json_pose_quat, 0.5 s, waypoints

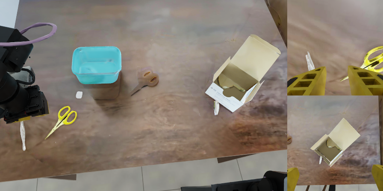R 280 -351 299, 45 1 -89, 0 -100 -1, 94. L 256 226 43, -2 0 -100, 19 -98 0, 29. Camera 62 -3 547, 40 -10 -91, -12 -99 6
{"right": {"position": [0.280, -0.351, 0.299], "rotation": [0.004, -0.973, -0.001, -0.231], "gripper": 0.094}, "left": {"position": [0.256, 0.226, 0.043], "rotation": [0.000, -0.995, -0.095, 0.008], "gripper": 0.029}}

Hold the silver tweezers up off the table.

{"left": {"position": [0.230, 0.242, 0.042], "rotation": [0.002, -0.995, -0.094, 0.014], "gripper": 0.028}}
